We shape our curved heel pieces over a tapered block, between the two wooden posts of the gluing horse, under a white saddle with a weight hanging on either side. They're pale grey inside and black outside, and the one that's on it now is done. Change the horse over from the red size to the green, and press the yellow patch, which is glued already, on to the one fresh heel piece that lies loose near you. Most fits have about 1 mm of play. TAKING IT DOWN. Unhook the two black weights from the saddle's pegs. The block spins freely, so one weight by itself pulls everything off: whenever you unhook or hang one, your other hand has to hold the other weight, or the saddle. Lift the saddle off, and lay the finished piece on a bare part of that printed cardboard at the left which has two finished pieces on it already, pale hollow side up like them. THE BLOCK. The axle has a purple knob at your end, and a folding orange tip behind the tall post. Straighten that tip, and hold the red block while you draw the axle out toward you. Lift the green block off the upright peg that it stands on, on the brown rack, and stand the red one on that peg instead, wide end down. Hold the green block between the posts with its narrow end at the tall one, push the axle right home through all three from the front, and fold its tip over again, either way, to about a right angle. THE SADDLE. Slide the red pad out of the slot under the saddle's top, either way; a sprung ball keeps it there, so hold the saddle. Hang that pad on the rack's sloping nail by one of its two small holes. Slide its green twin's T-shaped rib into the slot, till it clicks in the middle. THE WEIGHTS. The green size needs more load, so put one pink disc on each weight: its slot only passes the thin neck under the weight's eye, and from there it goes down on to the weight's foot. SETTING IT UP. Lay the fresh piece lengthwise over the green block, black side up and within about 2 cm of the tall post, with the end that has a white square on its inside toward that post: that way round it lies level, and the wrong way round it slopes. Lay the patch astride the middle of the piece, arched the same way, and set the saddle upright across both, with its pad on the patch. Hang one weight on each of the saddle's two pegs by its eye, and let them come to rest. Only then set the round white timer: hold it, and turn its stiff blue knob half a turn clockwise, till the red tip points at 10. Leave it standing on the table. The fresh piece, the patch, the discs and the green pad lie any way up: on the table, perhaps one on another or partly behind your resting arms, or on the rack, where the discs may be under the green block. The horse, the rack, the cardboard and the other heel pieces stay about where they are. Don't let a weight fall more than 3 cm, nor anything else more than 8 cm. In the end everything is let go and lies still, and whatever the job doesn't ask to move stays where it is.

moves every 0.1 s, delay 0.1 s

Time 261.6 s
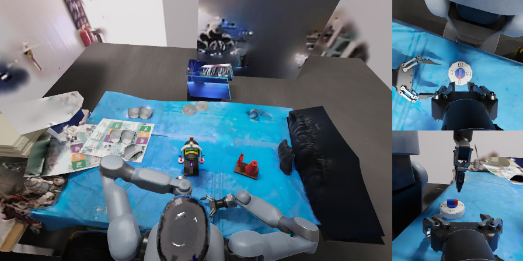C552 R513805325408537489488500599098e631727275 L500794321506600495402505480034e409701346

R496504490 L501503494502504503500e520479510
R497503491500500501500 L500502496502504503500
R497502492 L501502496502502502500
R498502493 L501502497502502502500
R498502494 L500502496501503502500e515484505
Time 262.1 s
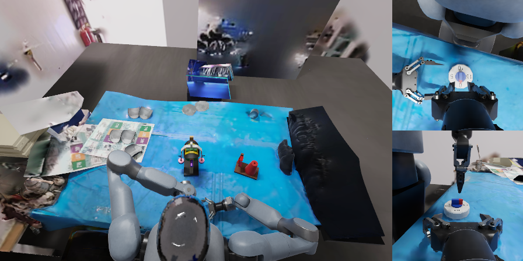C552 R511806321407536488488500599098e631728275 L501795318503600499401502485034e417695349

R498502494500500501500 L500502496501502502500e516481505
R498502494 L499501499502502502500
R499501496 L499502498
R499500498 L498501499
L498501500
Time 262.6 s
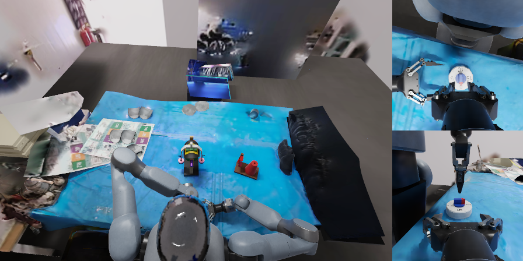C552 R511807319407535488488500599098e631729274 L501795317501600500401501488034e422691351

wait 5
R492502498500499500500 L500507499500498500500
R484503496499498500500 L501514499500497500500
R480503495 L501515497
R483504497 L501513499
R491503498 L501507500
